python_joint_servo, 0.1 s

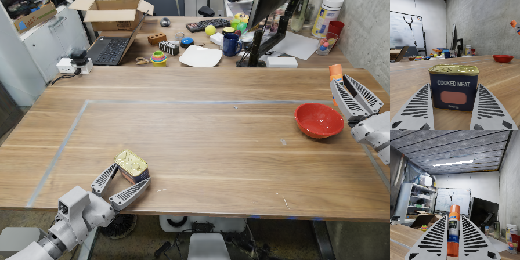R joints -51 -40 -24 -110 26 12 -10, 651 -114 269, 90 37 23, 35 -93 12, 25. L joints 64 37 -22 -64 -35 -17 -62, 519 443 44, 86 -49 -15, -50 -87 0, 105. Camera 145 244 632, 68 2 -73, 2 -100 -1
right.servo_j([-0.888, -0.699, -0.416, -1.926, 0.456, 0.203, -0.182])
right.gripper.move(0.025)
left.servo_j([1.126, 0.649, -0.376, -1.114, -0.608, -0.294, -1.079])
left.gripper.move(0.105)

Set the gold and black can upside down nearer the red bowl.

right.servo_j([-0.863, -0.817, -0.295, -2.051, 0.669, -0.176, -0.084])
right.gripper.move(0.000)
left.servo_j([1.129, 0.649, -0.376, -1.121, -0.607, -0.292, -1.074])
left.gripper.move(0.064)
